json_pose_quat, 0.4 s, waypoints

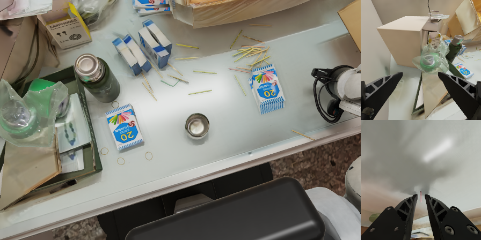R 244 -466 14, 33 -26 -91, 63 78 0, 19. L 250 416 229, 75 -29 -59, -37 -93 0, 82. Camera 110 13 890, 17 -6 -98, -32 -95 0
{"right": {"position": [0.244, -0.466, 0.014], "rotation": [0.202, 0.325, 0.921, -0.072], "gripper": 0.019}, "left": {"position": [0.250, 0.416, 0.229], "rotation": [0.082, 0.877, -0.167, 0.443], "gripper": 0.082}}

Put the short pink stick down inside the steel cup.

{"right": {"position": [0.245, -0.465, 0.010], "rotation": [0.202, 0.325, 0.921, -0.071], "gripper": 0.020}}
